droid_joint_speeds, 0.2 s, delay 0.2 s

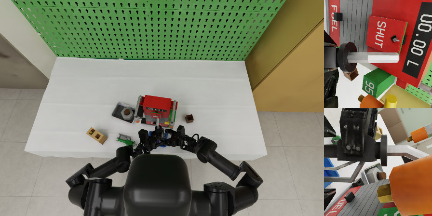R joints -16 -54 53 -119 -59 17 9, 363 -12 168, 34 87 -37, 83 -46 -32, 76. L joints -2 43 -44 -139 67 22 47, 366 9 216, 77 -47 -44, -33 -87 36, 28. Camera 70 -6 1249, 42 0 -91, 5 -100 2

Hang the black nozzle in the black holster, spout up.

[0.18, -0.49, -0.13, -0.27, -0.15, -0.21, 0.10, 0.27, 0.00, 0.00, 0.00, 0.00, 0.00, 0.00, 0.00, 1.00]
